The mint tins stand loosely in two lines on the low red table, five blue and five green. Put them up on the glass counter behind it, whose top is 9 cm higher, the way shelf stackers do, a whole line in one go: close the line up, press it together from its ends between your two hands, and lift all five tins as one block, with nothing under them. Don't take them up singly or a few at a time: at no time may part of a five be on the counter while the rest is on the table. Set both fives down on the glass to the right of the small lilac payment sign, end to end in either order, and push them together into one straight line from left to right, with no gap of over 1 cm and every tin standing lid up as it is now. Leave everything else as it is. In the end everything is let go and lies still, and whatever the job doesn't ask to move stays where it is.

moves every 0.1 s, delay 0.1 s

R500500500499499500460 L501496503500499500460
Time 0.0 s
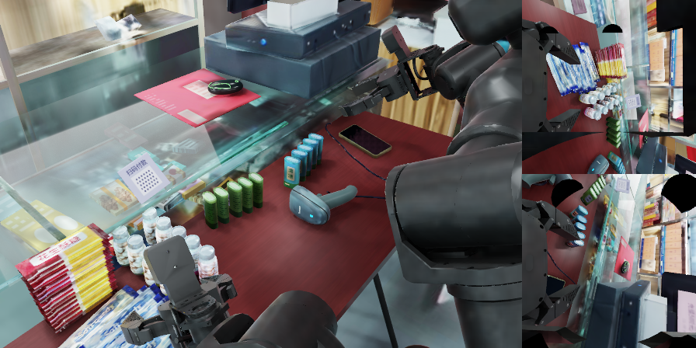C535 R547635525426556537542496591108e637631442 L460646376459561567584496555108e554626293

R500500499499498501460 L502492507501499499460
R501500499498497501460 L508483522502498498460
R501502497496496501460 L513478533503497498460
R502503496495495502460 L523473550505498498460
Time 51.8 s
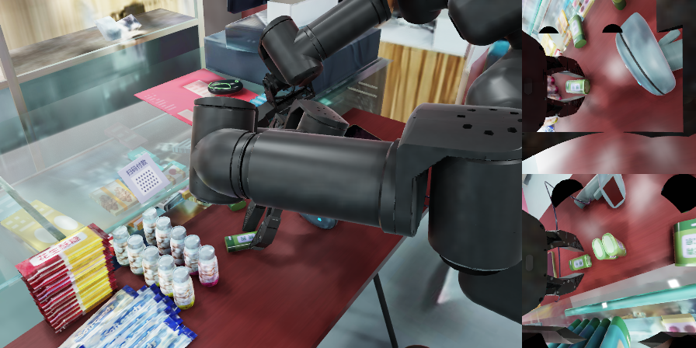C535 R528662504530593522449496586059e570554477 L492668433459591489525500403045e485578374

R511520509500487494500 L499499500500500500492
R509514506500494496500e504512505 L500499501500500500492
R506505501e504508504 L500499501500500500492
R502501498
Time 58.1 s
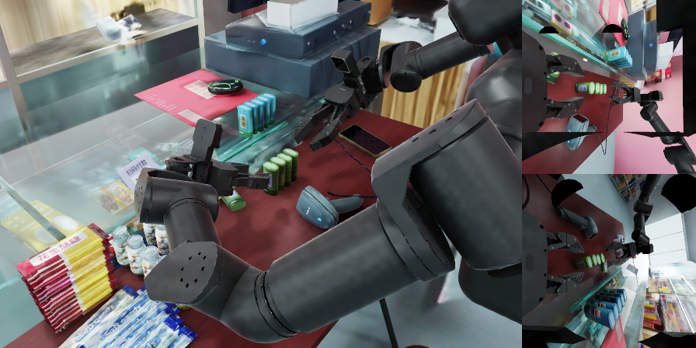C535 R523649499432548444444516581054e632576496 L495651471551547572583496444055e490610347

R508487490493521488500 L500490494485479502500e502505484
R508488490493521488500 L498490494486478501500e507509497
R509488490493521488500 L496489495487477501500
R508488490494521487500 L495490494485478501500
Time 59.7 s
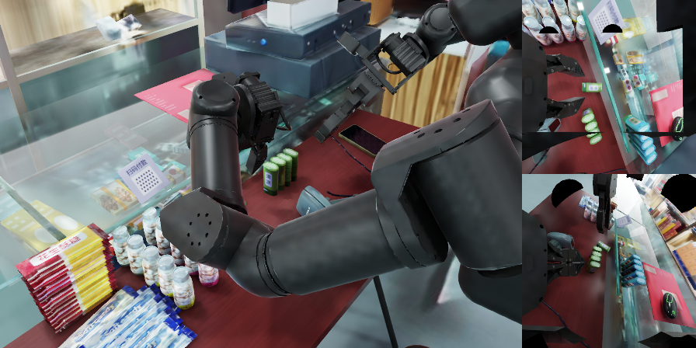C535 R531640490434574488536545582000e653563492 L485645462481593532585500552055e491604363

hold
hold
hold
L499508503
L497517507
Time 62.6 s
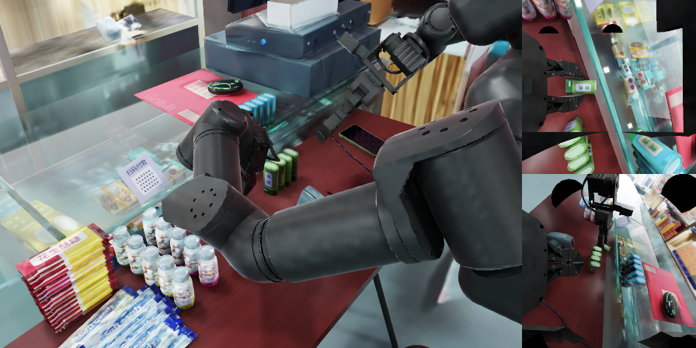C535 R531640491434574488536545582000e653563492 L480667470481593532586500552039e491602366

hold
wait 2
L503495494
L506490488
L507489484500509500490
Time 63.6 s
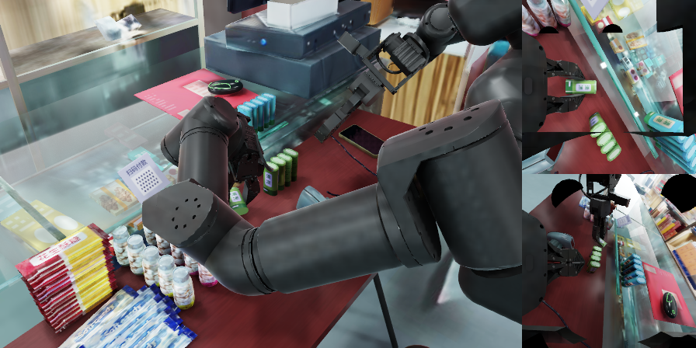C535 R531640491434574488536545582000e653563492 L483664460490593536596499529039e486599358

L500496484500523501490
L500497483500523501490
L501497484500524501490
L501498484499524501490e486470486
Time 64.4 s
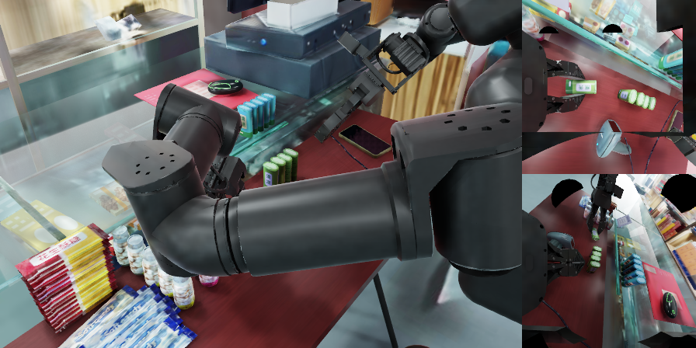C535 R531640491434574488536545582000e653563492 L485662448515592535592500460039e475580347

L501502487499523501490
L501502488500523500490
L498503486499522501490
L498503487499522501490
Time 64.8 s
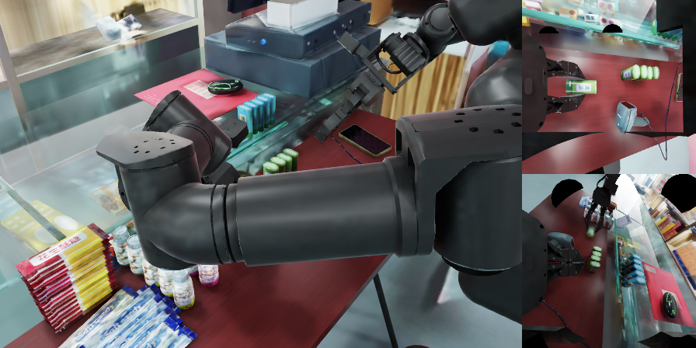C535 R531640491434574488536545582000e653563492 L486662442527592527572500431039e474576346

L500502489500522500490e501504503
L500502488500522500490e502507504
L502502489500522500490
L502503490500520500490
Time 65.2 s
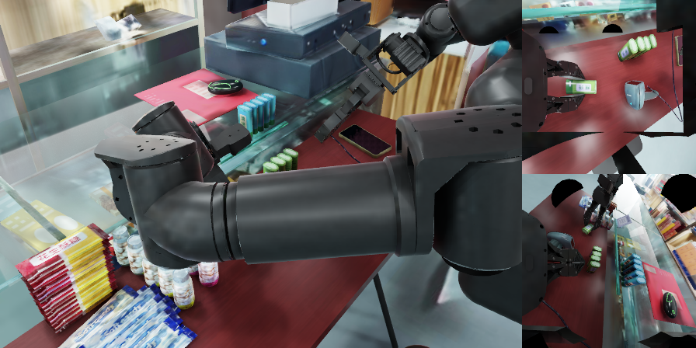C535 R531640491434574488536545582000e653563492 L487663437534593515541500409039e474577348

L501506489500518500490
L501510490500510500490
L502513492
L502509495
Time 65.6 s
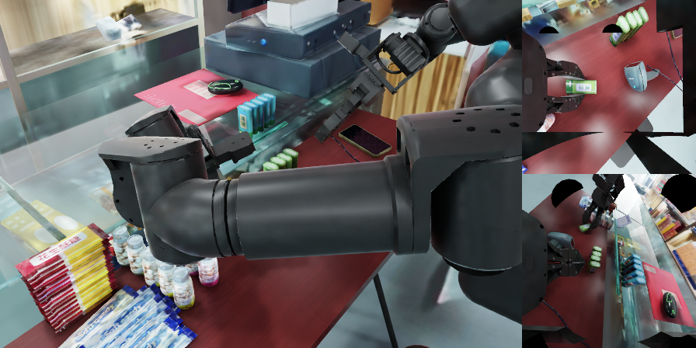C535 R531640491434574488536545582000e653563492 L488665433536593510525501403039e475578350

L502503498
L501500500500500500518
L500500500500500500518
L500500500500500500514
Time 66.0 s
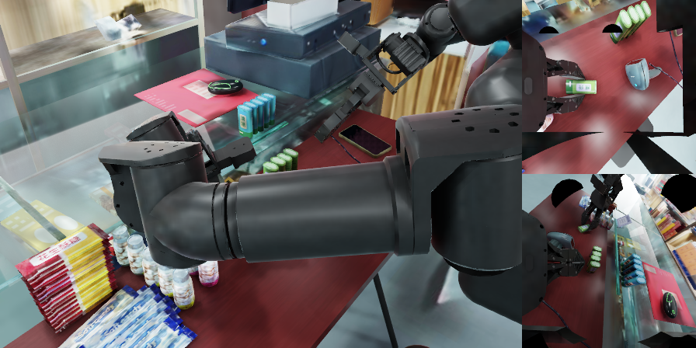C535 R531640491434574488536545582000e653563492 L488667432537593510525500403045e475579349

L500500500500500500505
hold
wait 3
L501500501498500506500
L502501501497500511500
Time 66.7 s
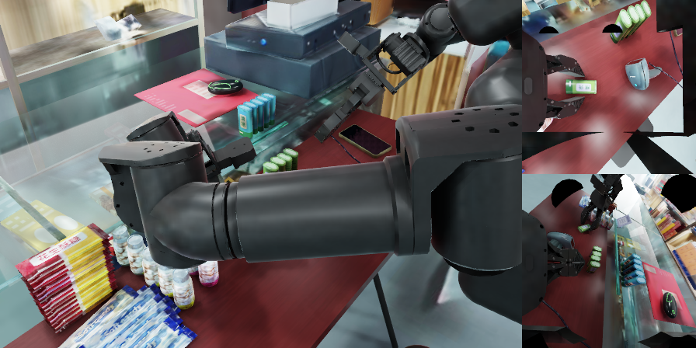C535 R531640491434574488536545582000e653563492 L488667432535593509526500403055e475578349

L506499502496502516500
L506499501495501519500
L509498502495502520500e503492516
L508499501495502520500e505495521
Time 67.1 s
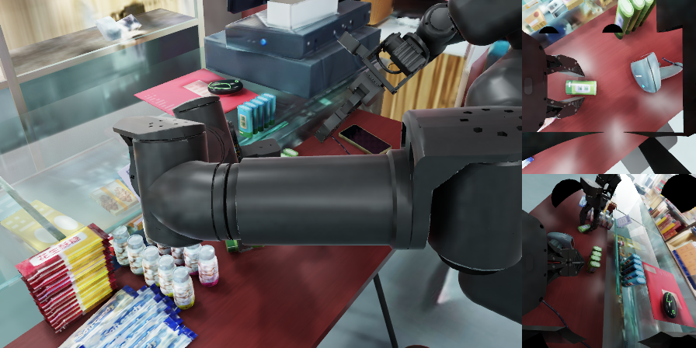C535 R531640491434574488536545582000e653563492 L488668433510599503527500404055e475574353

L511500501495501520500
L508499500494501520500
L508499500494501520500
L505500501494501520500
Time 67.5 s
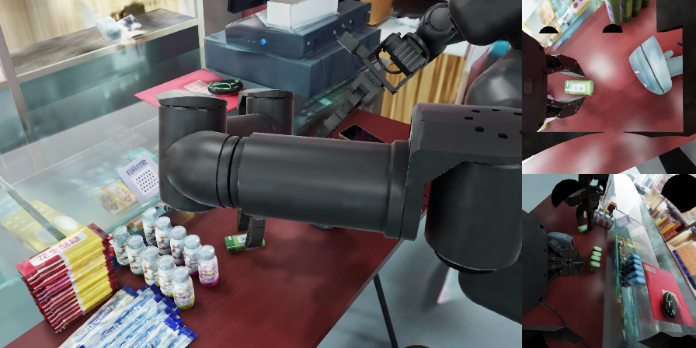C535 R531640491434574488536545582000e653563492 L491667433476597494527501404055e480571367

L505501500495501516500
L503500499496501513500
L501500499498501507500
Le501505501
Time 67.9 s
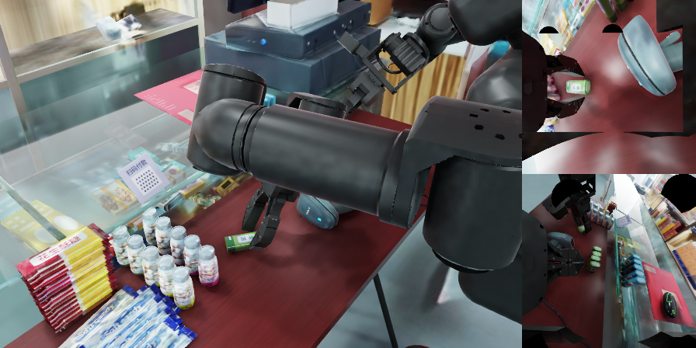C535 R531640491434574488536545582000e653563492 L492667433460591489525500403055e486569378

L498500500500499500476e498505497
L502502499500499499476
L501500500500500500482
L501500500500500500492
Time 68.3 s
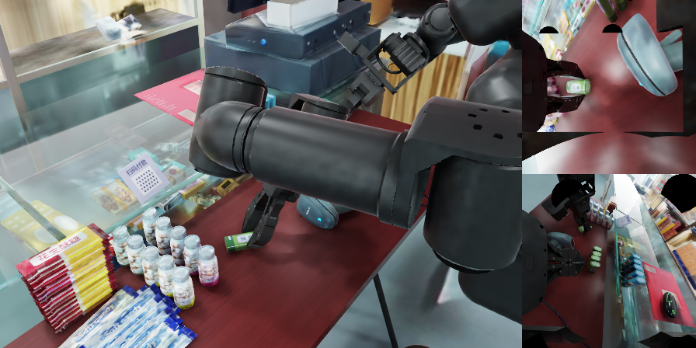C535 R531640491434574488536545582000e653563492 L492667433459591489526500403039e486570378

L501500500500500500492
L501500500500500500492
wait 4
L500493500502499496490
L501485500504498493490
L499480507508495489490
L502479513510495485490
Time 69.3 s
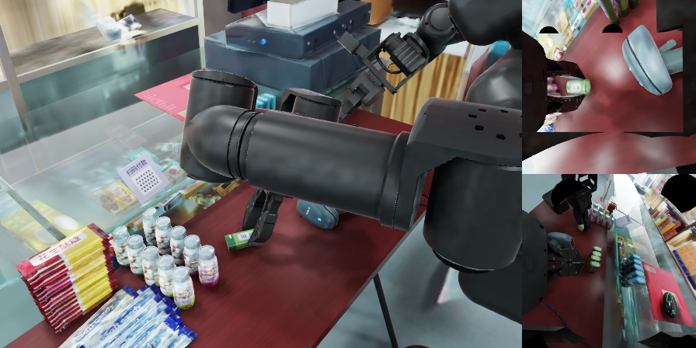C535 R531640491434574488536545582000e653563492 L493664433466594492528502404039e483570373

L501481516512493483490
L503484518512493481490
L503485519512493481490
L501485520513492481490
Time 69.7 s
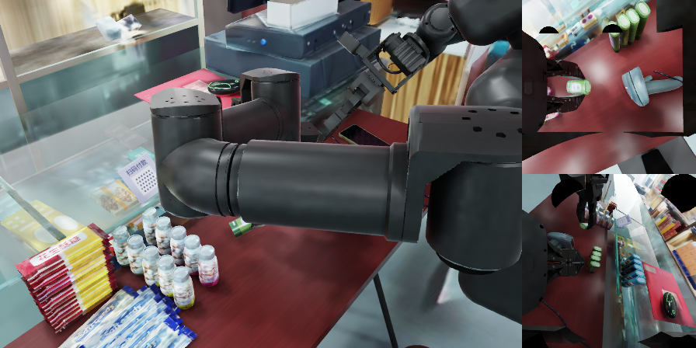C535 R531640491434574488536545582000e653563492 L494657440491599506537509408039e477573360

L501489520513492481490
L500492520512492481490
L500496521511492481490
L499499522512492481490e505528487
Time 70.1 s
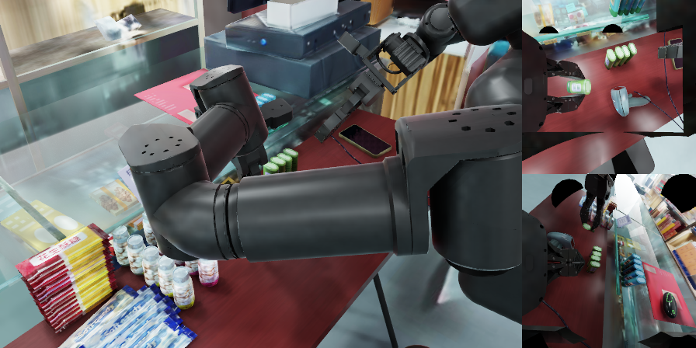C535 R531640491434574488536545582000e653563492 L496652448517596524549512414039e476580351

L500501521512492481490e507530488
L501502520511492481490
L500502521511492481490
L499502521512492481490
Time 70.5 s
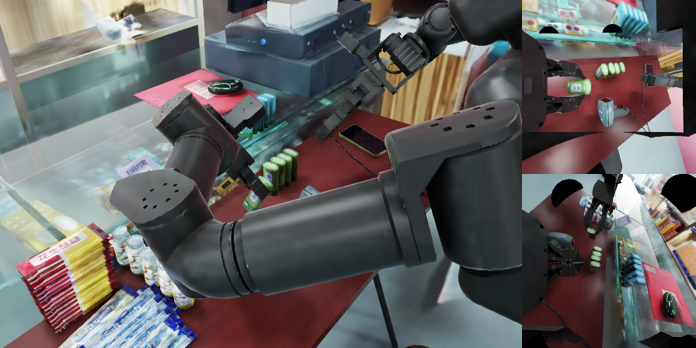C535 R531640491434574488536545582000e653563492 L497652459541580544562511423039e479592347

L499502521512492481490
L500502521511492481490
L500502521511493481490
L499503520511493481490
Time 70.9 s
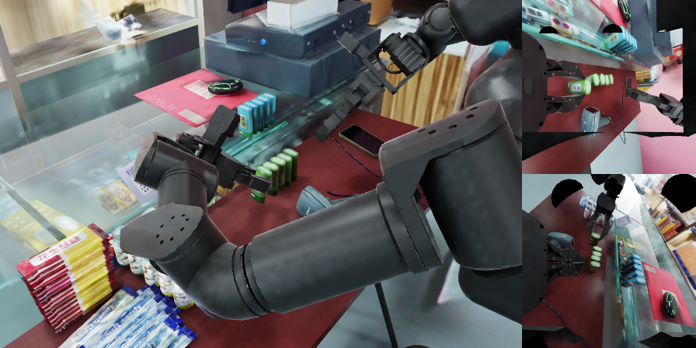C535 R531640491434574488536545582000e653563492 L499652467554560559571506430039e483600348

L499508516508494486490
L500513512505495491490
L501511508502497495490
L501512505
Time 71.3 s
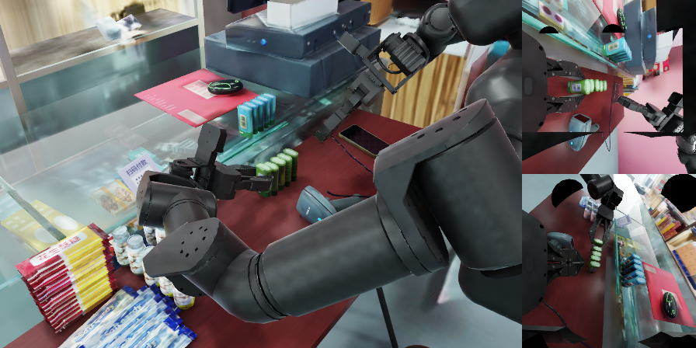C535 R531640491434574488536545582000e653563492 L500655473559543569576500435039e490607353

L500505503
L500502500
L498501500500500500517
L498501500500500500517
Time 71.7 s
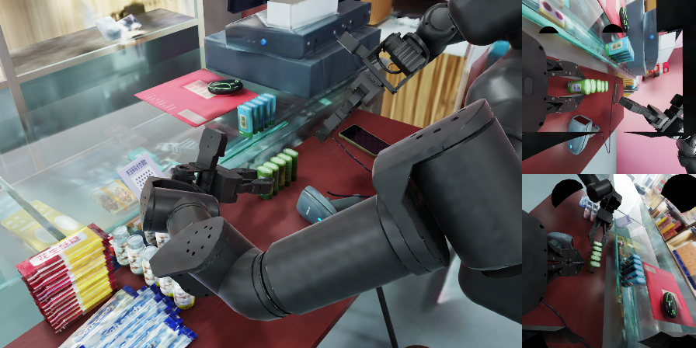C535 R531640491434574488536545582000e653563492 L500657474559542569576500435040e491608355

L499500500500500500513
L499500500500500500506
hold
hold
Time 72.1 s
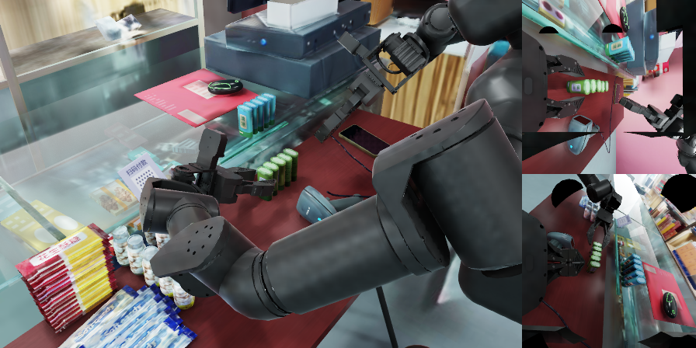C535 R531640491434574488536545582000e653563492 L500657474559542569576499435055e491609355

hold
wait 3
L493493492
L487486485
L483479480498495499500e489498466
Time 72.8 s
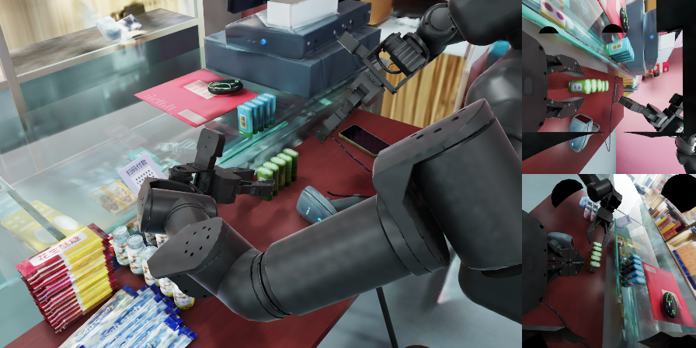C535 R531640491434574488536545582000e653563492 L498656472559542569576499435055e490608352

L485475478496490497500e489498457
L497480484491483493500
L508487492487478490500
L517488494487477490460
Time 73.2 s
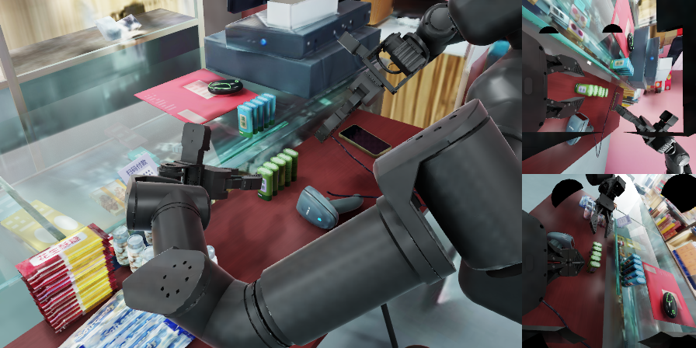C535 R531640491434574488536545582000e653563492 L492648465547546575588486454055e486607338

L514489494487476490460
L513488494486477490460
L512488494486476490472
L511487495487476490485e525529511
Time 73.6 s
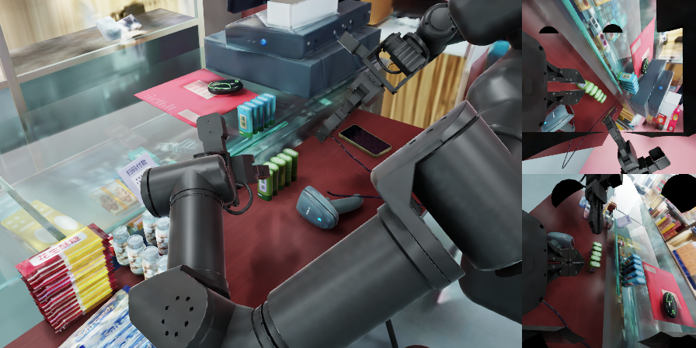C535 R531640491434574488536545582000e653563492 L497645463525558577594466494010e489610331

L509490496489478491500e528530517
L506492497493485493500
L505493496492484493500
L505493495488479491500
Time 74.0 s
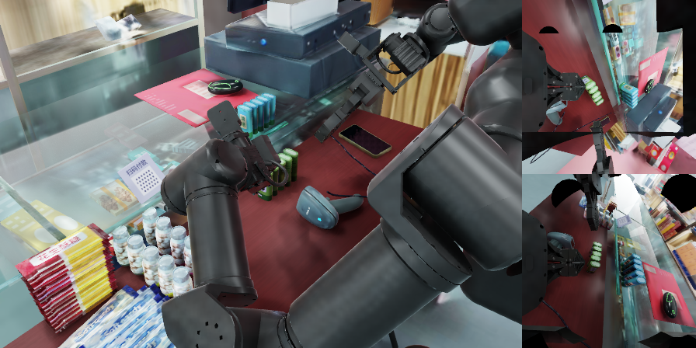C535 R531640491434574488536545582000e653563492 L500642462511568573586457527000e497619337

L509494497491483492500
L506497498494489495500
L504499498497495497500
L503499499
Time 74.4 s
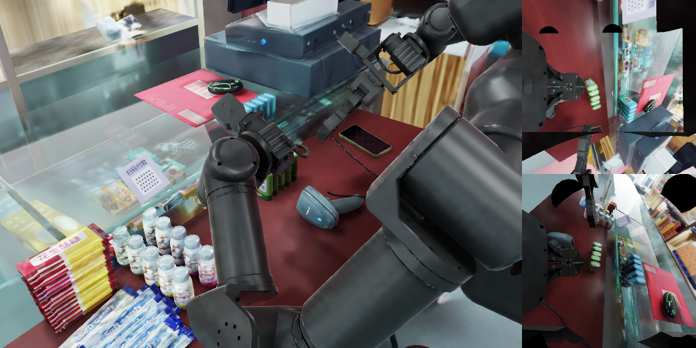C535 R531640491434574488536545582000e653563492 L501640460502576566574455550000e502623341

hold
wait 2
R491509507498500498500 L494510506
R483518514497499495500 L488518513
R479524515496499494500 L486524515
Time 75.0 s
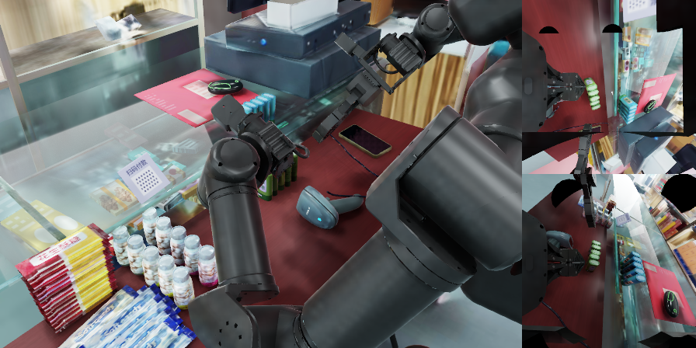C535 R529642493436575487537546581000e649564494 L500642462503575566573454550000e503623342

R478525514495499495500 L486525516500499500500
R481524513496499495500 L488523514
R485529509498499496500 L491527511
R488531506 L493530509
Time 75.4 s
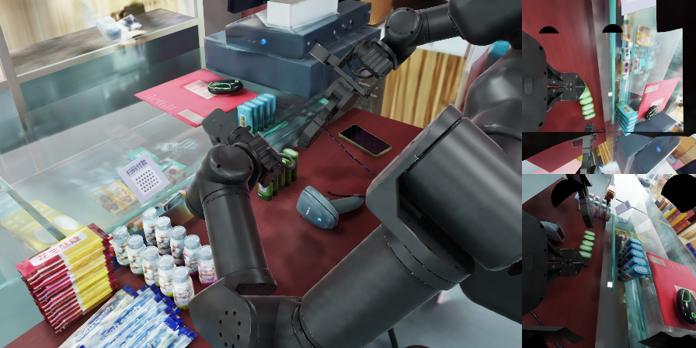C535 R520653500441579481539547579000e634567497 L494653469502575566573454550000e503623345

R493528502499500498500 L496526506
R494523498 L500521507
R492519496 L501518508
R494517495 L502515506
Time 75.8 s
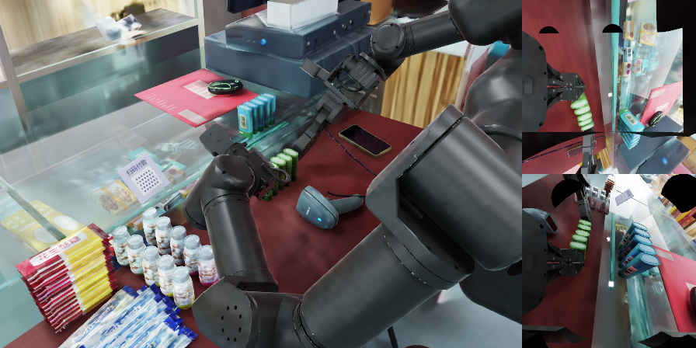C535 R517661500442579481540547579000e628570498 L493661471502575566573454551000e504623347

R494509493e494510499 L504507507
R493504491e496509499 L506502508
R493501490 L506500508
R496501492 L503501505
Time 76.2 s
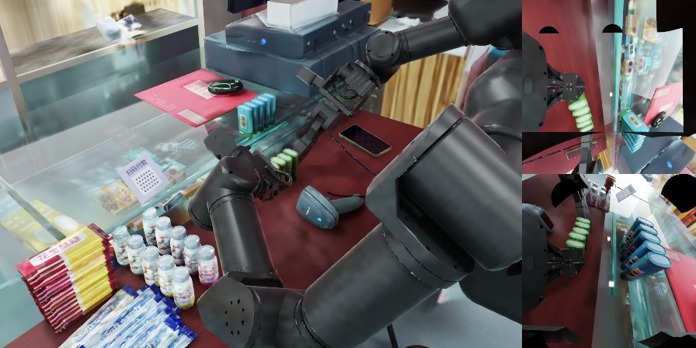C535 R515664498443580481540547579000e625572498 L495664474502575566573454550000e505623349

R496500493 L503500504e495496501
R495500492 L504500505e494496502
R493500489 L505500505
R492500486 L508499506
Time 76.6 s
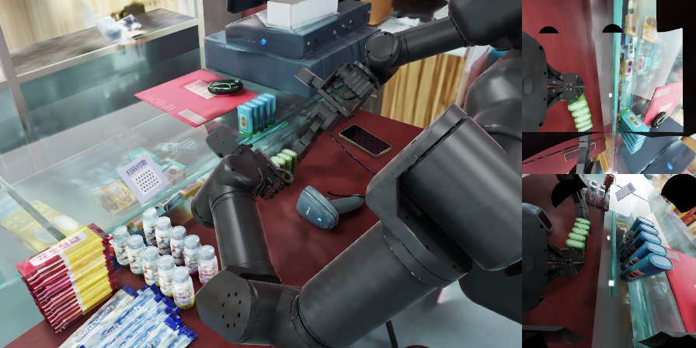C535 R514665499443580483541546579000e625573497 L495664476501576565573454551000e504622350

R492499484 L510499507
R493499484498497501500 L511499506
R493498483497497501500 L511498505
R494498483497497501500 L511498504
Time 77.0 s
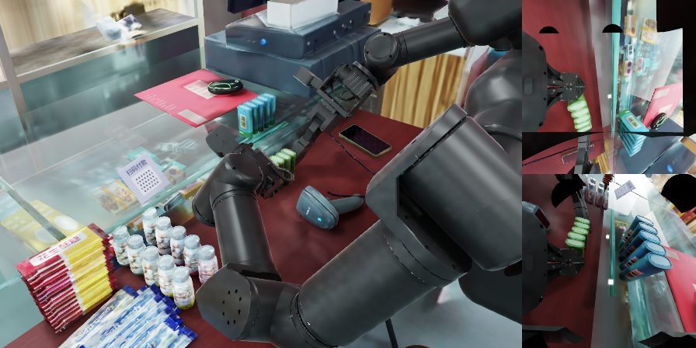C535 R514665499443581484542545579000e624573497 L494665476500576565572455553000e504622351

R494498483497497501500 L511498504
R494498483498497501500 L512498504
R494498483498497501500 L512498504
R494498483498497501500 L512498504
R494498483497497501500 L512498504
R494498483497497501500 L512498504
R493495483497497501500 L512495504
R493492483498497501500 L512492505
R493486484498497501500 L512486505
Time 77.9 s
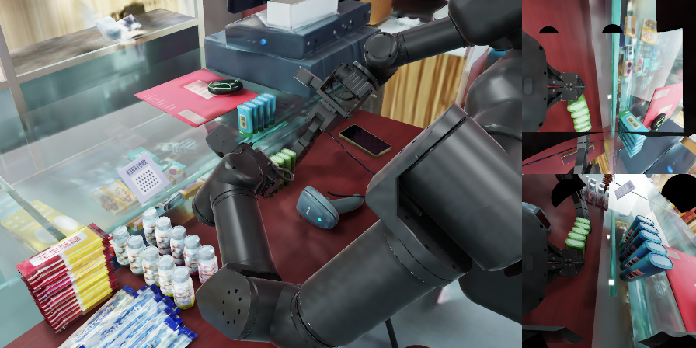C535 R514665499443581484542545579000e624573497 L494665476499576565572456553000e504622351

R492481484498497502500 L512480506
R491479486498498502500 L512477508502502499500
R492481486498498502500 L513478508502502499500
R492485486498497502500 L514483507503503498500e494495501
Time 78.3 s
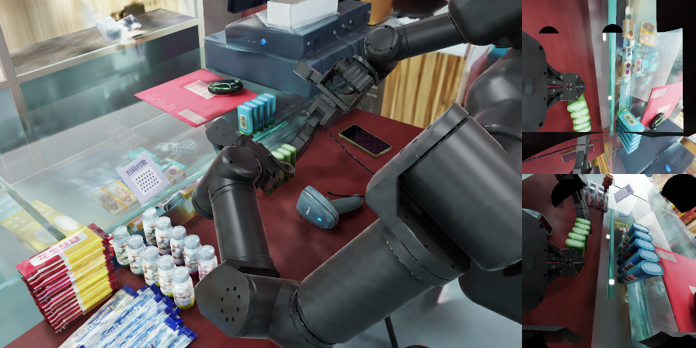C535 R514660498444581484542545579000e625571498 L494661476498577563572457554000e503621351

R492489485497497502500 L514487507503503498500e493495500
R493492484497497502500 L513491506502503499500
R493494485497497502500 L513492506502503499500
R493494484497497502500 L513492506502503498500
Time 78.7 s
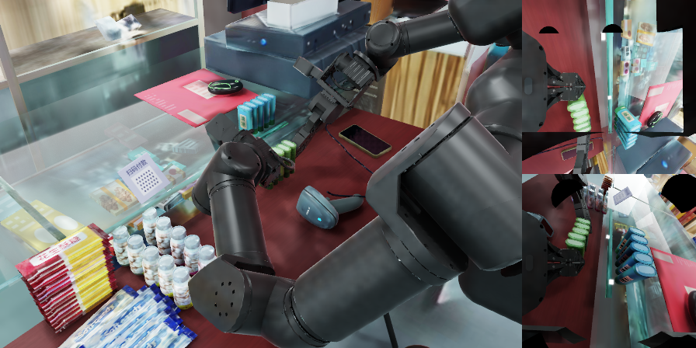C535 R514659499444581484542545579000e626570498 L494659476498577564572457554000e501620351

R492494484498497502500 L513493506502503498500
R492494485498497502500 L513493506502502498500
R492495484498497502500 L513493506502502498500
R493495484498497502500 L513493506503502498500
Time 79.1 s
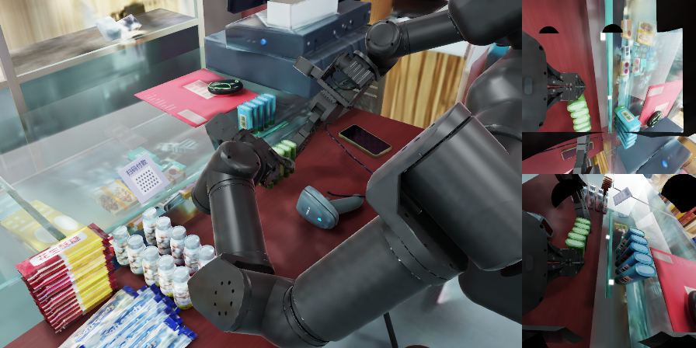C535 R514658499444581484542545579000e626570498 L494658476499577564572457554000e501620351

R493495484497497502500 L514493506503503498500
R493495484497497501500 L514494506502503498500
R493495484497498501500 L513493506502503499500
R492495485498498502500 L512493506502502499500
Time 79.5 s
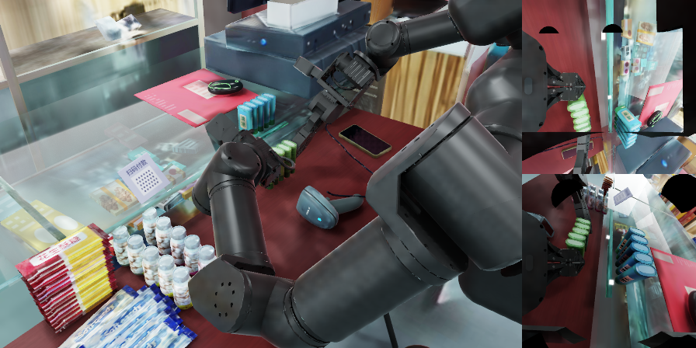C535 R514658499444581484542545579000e626570498 L494659476499577564572457554000e501620351

R491495484498497502500 L512493506502502499500
R493495484498497502500 L513494506502503498500
R493495484498497502500 L514494506502503498500
R493495484497497502500 L513494506502503498500
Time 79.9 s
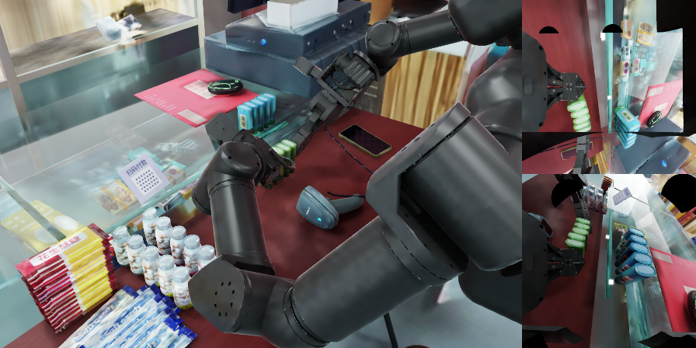C535 R514658499443581484542545579000e626570498 L494658476498577564572457554000e501620351

R493495484497497502500 L513493506502503498500
R493495484497497502500 L513493506502503498500
R493495485498497501500 L514493506502503498500
R493495485498497501500 L514493506502502498500
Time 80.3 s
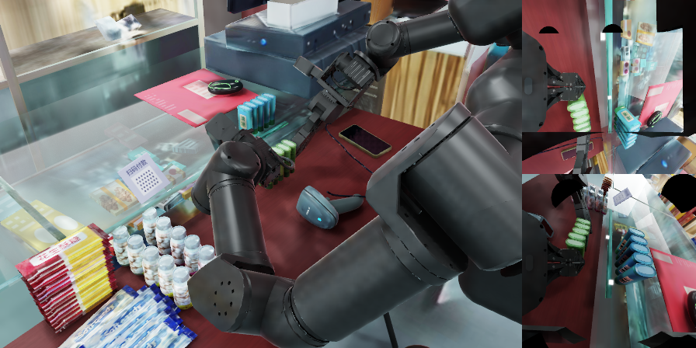C535 R514658498443581484542545579000e626570498 L494658476499577564572457554000e501620351

R492495485497497502500 L513493506502502498500
R492495485497498502500 L513493506503503498500
R492496485498498502500 L513494506503503498500
R492496484498497502500 L513494505502502499500
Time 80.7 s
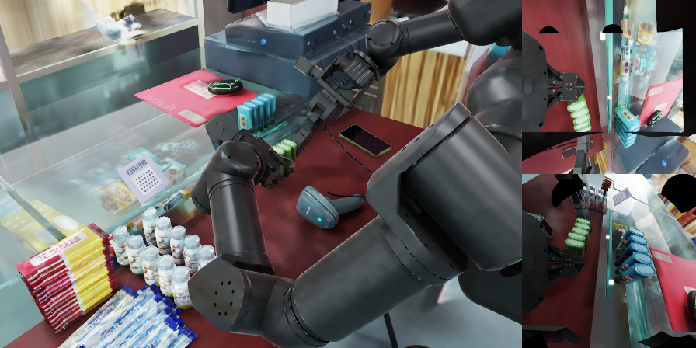C535 R514658499443581484542545578000e626570498 L494658476499577564572456554000e501620351

R493495483498497501500 L513494505502502499500
R493495483497497501500 L513494506502503498500
R492495484497497502500 L513494506502503498500
R492494484497497502500 L512494506502502498500
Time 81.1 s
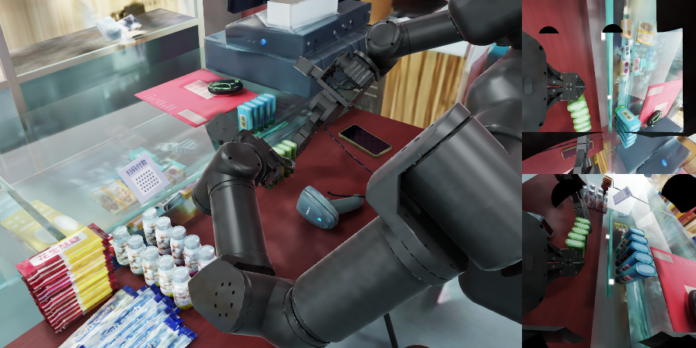C535 R514658499444581484543545578000e626570498 L494658476499577564572457554000e501620351

R492495484498497502500 L512494506502502498500
R492495484498497502500 L513494506502502498500
R492495484498497502500 L513494505502503498500
R492495484497497502500 L513494505502503498500
R492495484497497502500 L513494506502503498500
R492495484497497502500 L513494506502502498500
R492495484498497502500 L513493506502502498500
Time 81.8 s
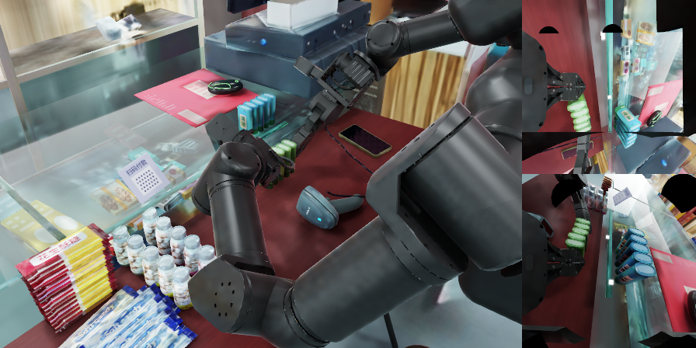C535 R514658499443581484542545579000e626570498 L494658476499577564572457554000e501620351

R493495484498497501500 L513493506502503498500
R493495484498497501500 L513493506502503498500
R492495484498497502500 L513493506502502499500
R492495484497497502500 L513494506502502498500
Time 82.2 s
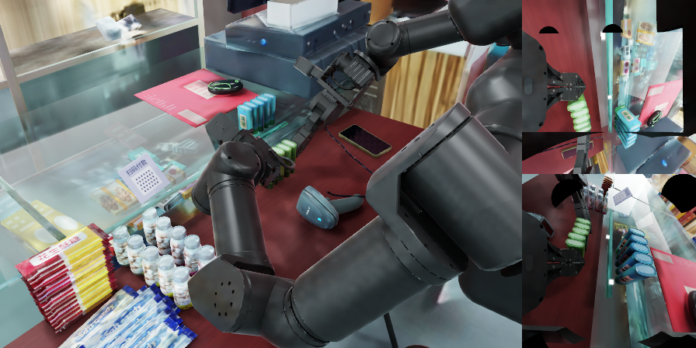C535 R514658499444581484542545579000e626570498 L494658476499577564572457554000e501620351

R492495484497497502500 L513494506502503498500
R493495484498497502500 L513494506502503498500
R492495484498498502500 L513494506502503498500
R493495484497498501500 L513494506502503498500
